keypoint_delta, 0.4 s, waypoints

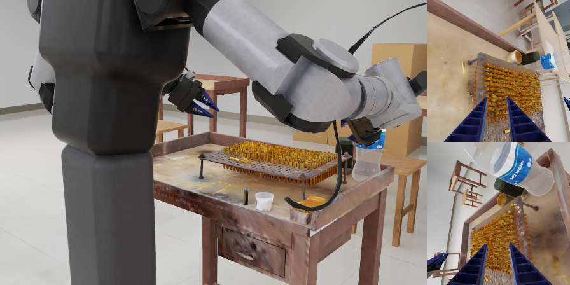R 337 238 1127, 3 41 91, 43 82 -38, 31. L 1 241 1422, 84 52 12, 52 -73 -45, 29. Camera 419, 0 23 97, 100 0 0

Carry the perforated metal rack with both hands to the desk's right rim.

done
